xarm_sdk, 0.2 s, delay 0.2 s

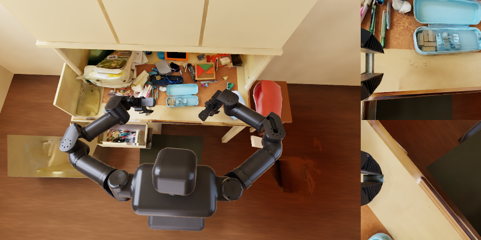R 458 -204 53, 0 0 -100, 64 77 0, 11. L 467 179 96, 20 -39 -90, -98 0 -22, 31. Camera 27 -21 1231, 30 1 -95, 3 -100 0
right.set_servo_cartesian([458.1, -203.6, 52.5, 180.0, 0.1, 140.1])
right.set_gripper_position(101)
left.set_servo_cartesian([466.7, 179.0, 96.5, -166.2, -22.2, -95.6])
left.set_gripper_position(284)

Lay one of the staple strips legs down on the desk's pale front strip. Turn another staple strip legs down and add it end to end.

right.set_servo_cartesian([458.1, -203.6, 52.5, 180.0, 0.1, 140.2])
right.set_gripper_position(29)
left.set_servo_cartesian([460.1, 178.0, 123.6, -153.8, -34.7, -105.4])
left.set_gripper_position(190)
